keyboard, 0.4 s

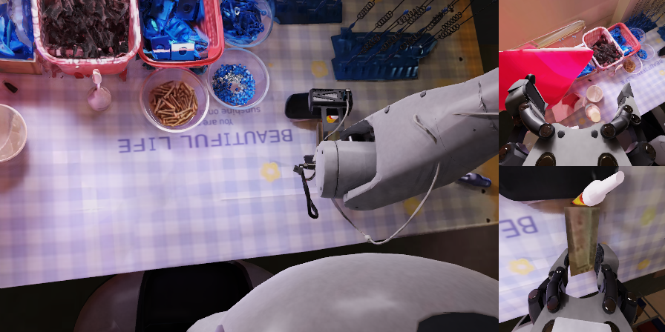R 362 826 171, 25 94 25, 97 -25 -1, 43. L -249 498 204, 29 57 77, 93 2 -36, 121. Camera 846, 25 95 18, 97 -25 0

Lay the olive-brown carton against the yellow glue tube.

R> x43
